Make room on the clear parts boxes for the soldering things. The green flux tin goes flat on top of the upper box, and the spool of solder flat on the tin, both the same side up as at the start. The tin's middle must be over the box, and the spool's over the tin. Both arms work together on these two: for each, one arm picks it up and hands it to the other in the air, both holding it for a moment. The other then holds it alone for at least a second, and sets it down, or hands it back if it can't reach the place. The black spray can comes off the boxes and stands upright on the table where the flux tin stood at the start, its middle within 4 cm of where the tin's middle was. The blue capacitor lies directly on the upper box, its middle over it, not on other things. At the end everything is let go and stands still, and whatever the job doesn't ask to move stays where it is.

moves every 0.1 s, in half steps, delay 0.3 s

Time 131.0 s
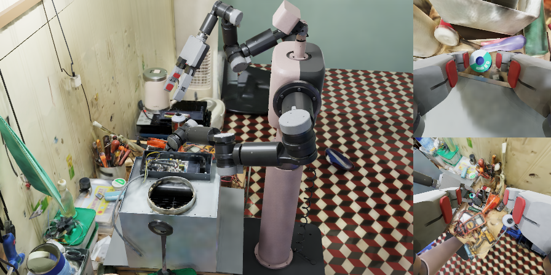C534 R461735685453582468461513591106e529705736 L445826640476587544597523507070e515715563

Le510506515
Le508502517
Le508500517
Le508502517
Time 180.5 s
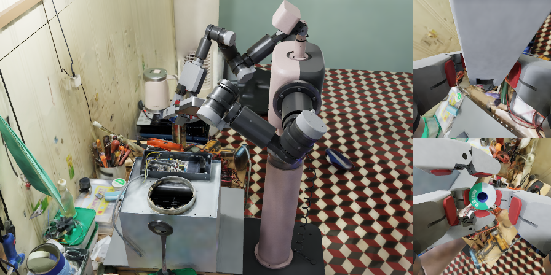C534 R465760668464585461456522587049e532718735 L465757672444558559583547531079e514665560

L501498496
L502498498
L502498498
hold
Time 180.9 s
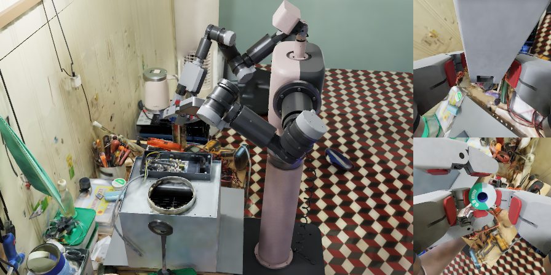C534 R465760668464585461456522587049e532718735 L465757671444558559583547531079e514664559

hold
hold
hold
hold
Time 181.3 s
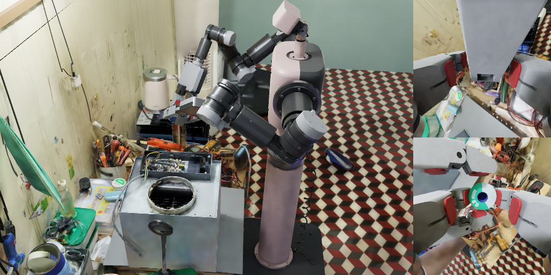C534 R465760668464585461456522587049e532718735 L465757671444558559583547531079e514664559

L502500500500500500481
L502500500500500500481
hold
hold
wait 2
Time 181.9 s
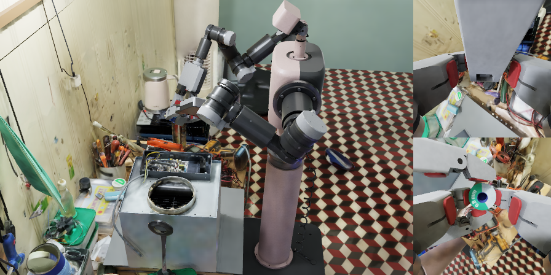C534 R465760668464584461456522587049e532718735 L465757671444558559583547531061e514664559

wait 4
L498500502500500500496
L499502504
L499502504500500500506
L499502504
L498500502
hold
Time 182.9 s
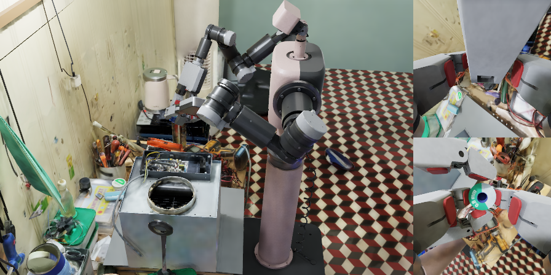C534 R465760668463584460456522587049e532718735 L465756671444558559582547532056e514664559

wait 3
L498500502500500500496
L497502505
L499502504500500500507
L499502504
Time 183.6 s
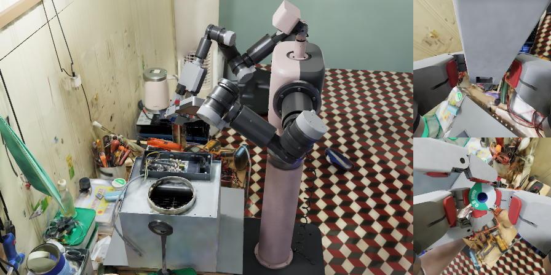C534 R465760668463584460456522587049e532718735 L464756672444558559582547532051e514664560

L497500505
hold
hold
hold
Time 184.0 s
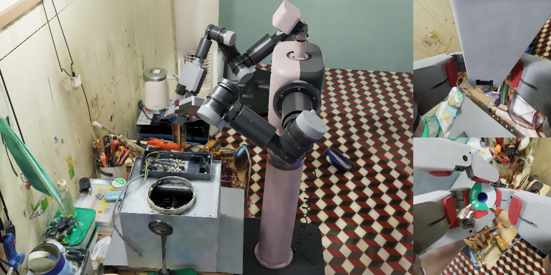C534 R465760669463584461456521587049e532718735 L464757673444558559582547532051e514664560

hold
L500502502
L498502502
L499500504
L497500505
L498502502
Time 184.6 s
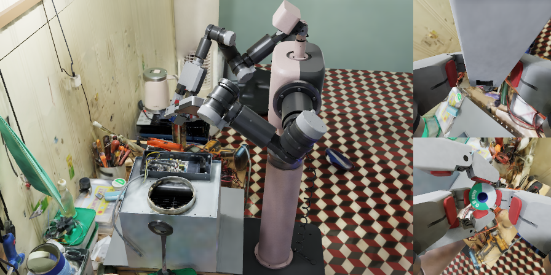C534 R465760669463584461456521587049e532718735 L464757673444558559583547532051e515665561

L500502502
hold
hold
hold
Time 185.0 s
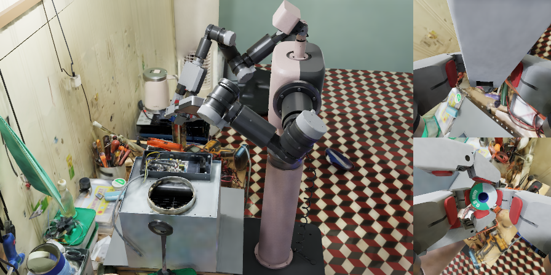C534 R465760669463585461456521587049e532718735 L464757674444558560583547532051e515665561

L498500502500500500496
L499500504
L498500502500500500506
hold
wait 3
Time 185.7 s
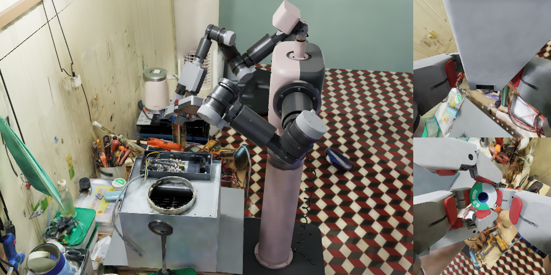C534 R465760669463584461456521587049e532718735 L463757674444558559582547532046e515665562

R500500500500500500535
R500500500500500500535
R500500500500500500509
hold
hold
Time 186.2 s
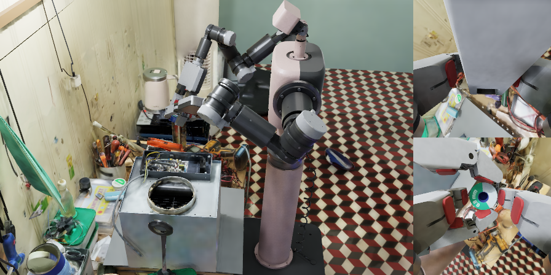C534 R465760668463584461456521587083e532718735 L463757674444558559582547532046e515665562

hold
hold
hold
hold
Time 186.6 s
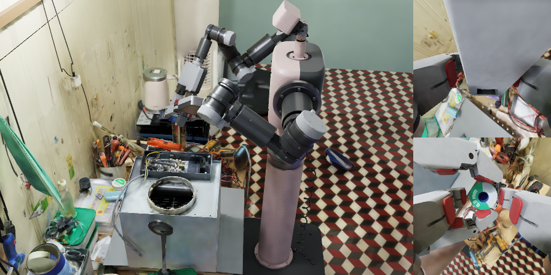C534 R465760668463584461456521587082e532718735 L463757674444558559582547532046e515665562

hold
R500498500
R500496502
R505488505
R509480509
R507478509
R507478509
R510478513
R508476513
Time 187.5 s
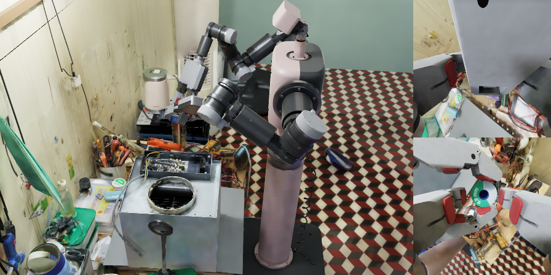C534 R467757670464585461456522587081e532716736 L463757674444558559582547532046e515665562

R508476511
R505486505
R503486510
R506480515
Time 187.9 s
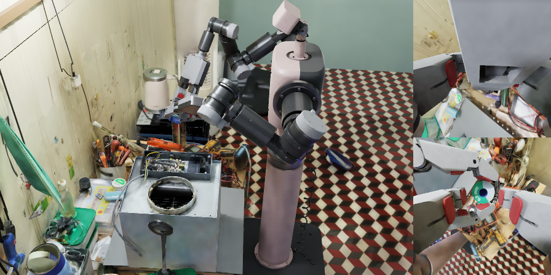C534 R469752672464585461456522587081e531714737 L463757674444558559582547532046e515665562

R504478518
R504478516
R504480516
R504482518
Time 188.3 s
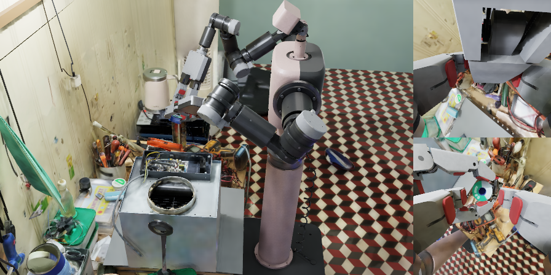C534 R470749675464585461456522587081e531712738 L463757674444558559582547532046e515665562

R503482520
R501480522
R503480522
R503482520
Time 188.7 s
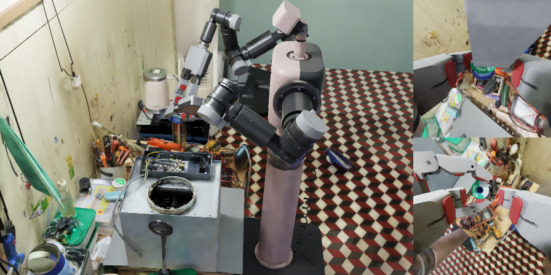C534 R471745679464585461456522587081e530709740 L463757674444558559582547532046e515665562

R499490510
hold
hold
hold
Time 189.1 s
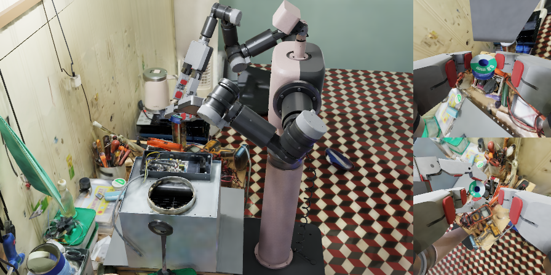C534 R471741682464584461456522587081e530707741 L463757674444558559582547532046e515665562

L491506495500496498500e500502502
L465524479499486494500e499510508
L435548456501474490500e498518514
L412564435500462486500e499524522
L397574415500454486500e502532528
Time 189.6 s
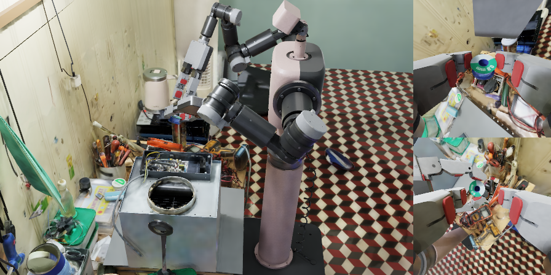C534 R471741682464584461456522587081e530707741 L460759673443559557582545536046e515666563

L392578402504448485500e502536530
L394576391506444487500e505540534
L402566388511442490500e507544535
L415556395513442492500e509546533
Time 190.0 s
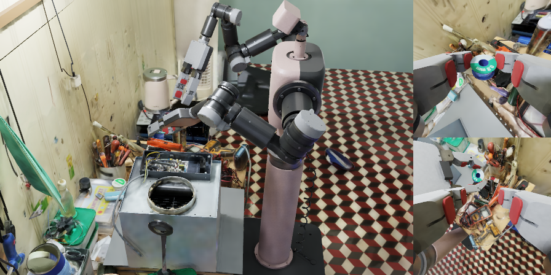C534 R471741682464584461456522587081e530707741 L438774654433565536569536563046e515673568

L426544405516446496500e511546533
L443532423520452497500e512540529
L453522436520458499500e514538526
L463514455518464502500e513536524
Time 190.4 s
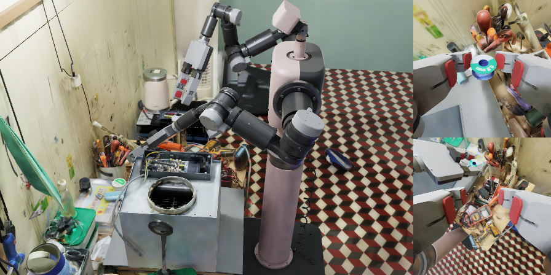C534 R471741682464584461456522587081e530707741 L418786631427567511536524590046e517682575

L474508469516472502500e513532518
L484506484514480502500e510520513
L491502491506490501500e505512507
L497500496e502504502
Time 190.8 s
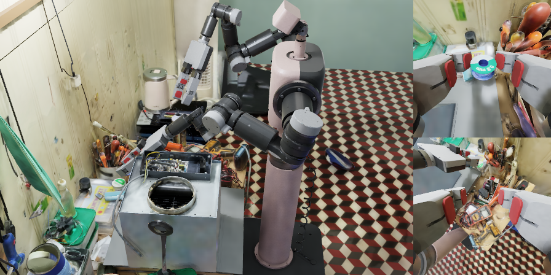C534 R471741682464584461456522587081e530707741 L410790620425566500509510599046e519689580

hold
hold
hold
hold
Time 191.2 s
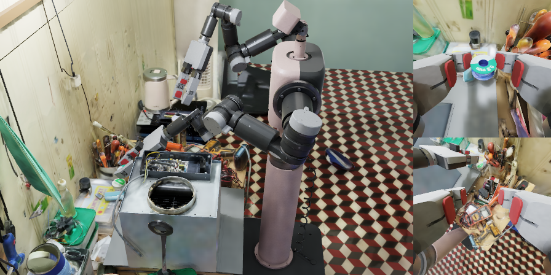C534 R471741682464584461456522587081e530707741 L408790619425566499505507600046e520692581

L494504497502498502500e500508500
L476512489503496506500e500526502
L459520481504496512500e505548503
L455528484504498516500e509562505
L462534491504502518500e512574502
L477540507504506516500e518578502
L491542521502510514500e524582499
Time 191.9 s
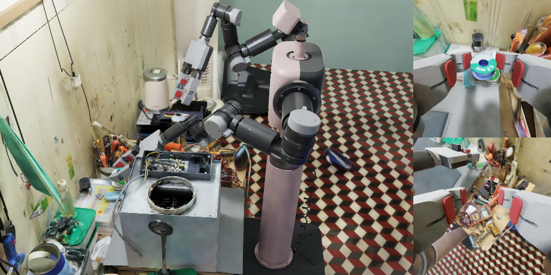C534 R471741682464584461456522587081e530707741 L401793616419559499501504600046e521701582

L507544535503512510500e526572496
L515540534501512504500e522552497
L511524523500508502500e514530498
L505510507e504508501
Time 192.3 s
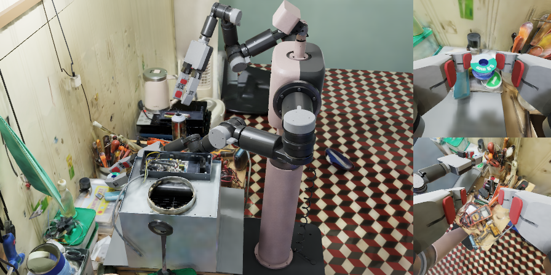C534 R471741682464584461456522587081e530707741 L398802620414551506508501600046e525715582

hold
hold
hold
hold
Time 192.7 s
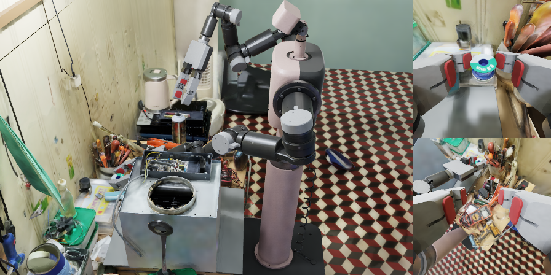C534 R471741682464584461456522587081e530707741 L400806624414550510512500599046e527721582

L500500500500500500537
L500500500500500500537
L500500500500500500511
hold
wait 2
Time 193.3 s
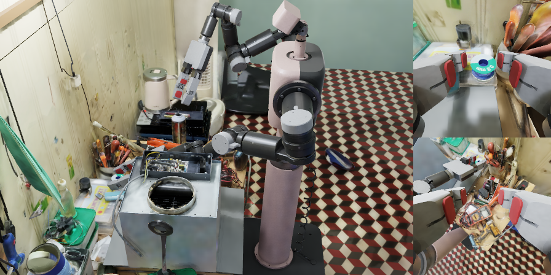C534 R471741682464584461456522587081e530707741 L400806624414550510512500599077e527721582

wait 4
L502500500e500498502
L508498499498498502500e500496502
L514494500496496503500e500492502
L522492501496494501500e498486502
L529488504496494501500e496482503
L534482510496494501500e494478503
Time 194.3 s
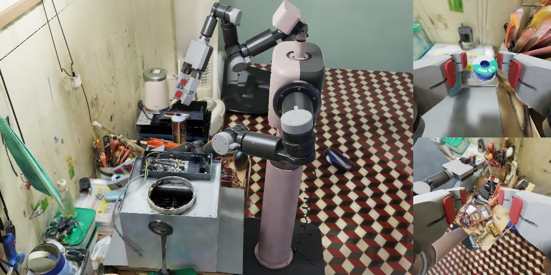C534 R471741682464584461456522587081e530707741 L401804624413549508510502599077e527720582

L536474513496494501500e496480501
L534470515498494500500e494480499
L530468516e494484497
L526468515498498502500e491484495
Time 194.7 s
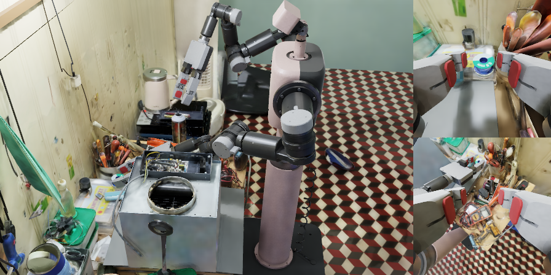C534 R471741682464584461456522587081e530707741 L407800624412548501505506600077e527717582

L520474513e502494502
L511482509500498500500e500496500
L507498505e505502503
L503500504
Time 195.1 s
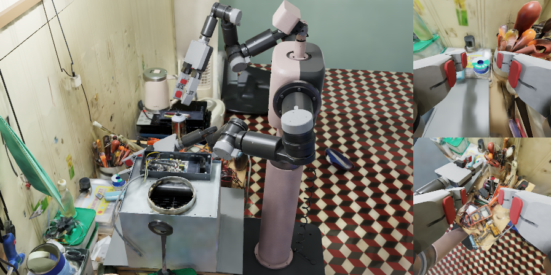C534 R471741682464584461456522587081e530707741 L413793627411547498502508600077e525714581

L503500504
hold
hold
hold
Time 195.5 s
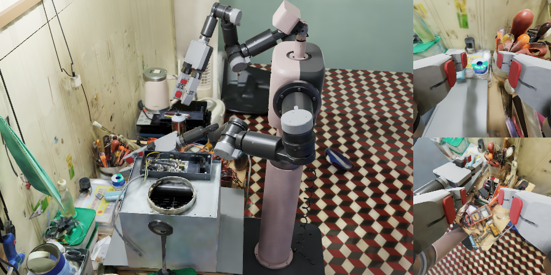C534 R471741682464584461456522587081e530707741 L413792627412547498502508600078e526713582

hold
hold
hold
hold
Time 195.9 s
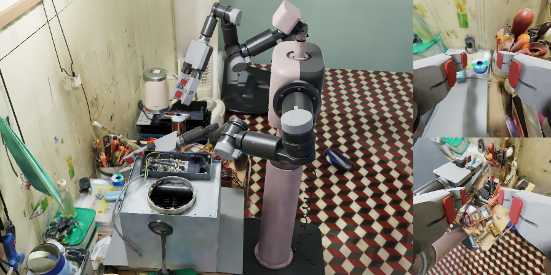C534 R471741682464584461456522587081e530707741 L413792627412547498502508600078e526713582

hold
hold
hold
hold
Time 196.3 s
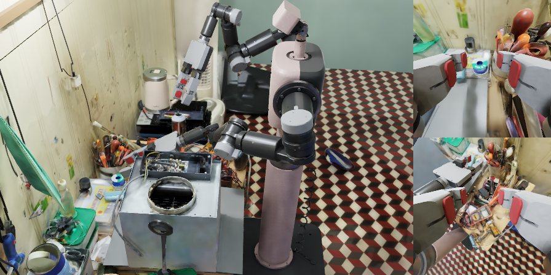C534 R471741682464584461456522587081e530707741 L413792627412547498502508600078e526713582

hold
hold
hold
hold
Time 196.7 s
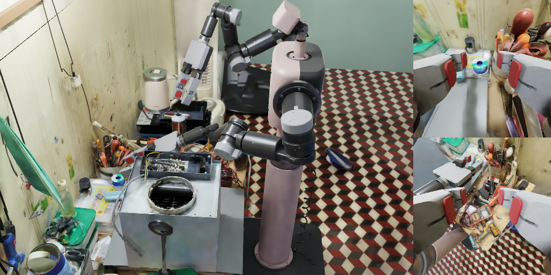C534 R471741682464584461456522587081e530707741 L413792627412547498502508600078e526713582

done
